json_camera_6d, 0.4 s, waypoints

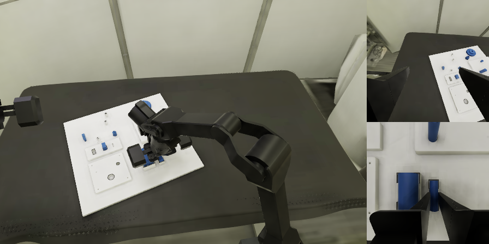R -79 103 811, -15 39 91, 90 -32 29, 12. L -403 -21 595, -11 -13 99, 99 -13 10, 86. Camera 707, 0 -66 -75
{"right": {"position": [-0.079, 0.103, 0.811], "rotation": [-0.403, -0.862, 0.306, 0.903, -0.321, 0.285], "gripper": 0.012}, "left": {"position": [-0.403, -0.021, 0.595], "rotation": [-0.120, -0.983, -0.139, 0.986, -0.134, 0.096], "gripper": 0.086}}

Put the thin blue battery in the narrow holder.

{"right": {"position": [-0.079, 0.104, 0.813], "rotation": [-0.401, -0.860, 0.316, 0.904, -0.315, 0.290], "gripper": 0.009}, "left": {"position": [-0.403, -0.021, 0.595], "rotation": [-0.108, -0.984, -0.140, 0.987, -0.123, 0.100], "gripper": 0.086}}
